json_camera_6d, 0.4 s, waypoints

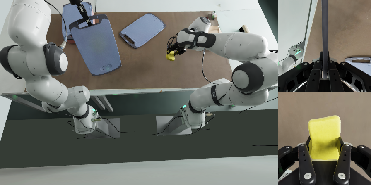R 239 -290 1121, -37 30 88, 93 19 32, 51. L -288 -401 864, 28 65 71, -35 -62 71, 8. Camera 1041, 1 -36 -93
{"right": {"position": [0.239, -0.290, 1.121], "rotation": [0.070, -0.935, 0.347, 0.927, 0.189, 0.323], "gripper": 0.051}, "left": {"position": [-0.288, -0.401, 0.864], "rotation": [-0.895, 0.444, -0.048, -0.345, -0.620, 0.705], "gripper": 0.008}}

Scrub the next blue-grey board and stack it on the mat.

{"right": {"position": [0.239, -0.290, 1.121], "rotation": [0.070, -0.935, 0.348, 0.927, 0.190, 0.324], "gripper": 0.011}, "left": {"position": [-0.291, -0.359, 0.937], "rotation": [-0.393, 0.885, -0.247, -0.585, -0.034, 0.810], "gripper": 0.000}}
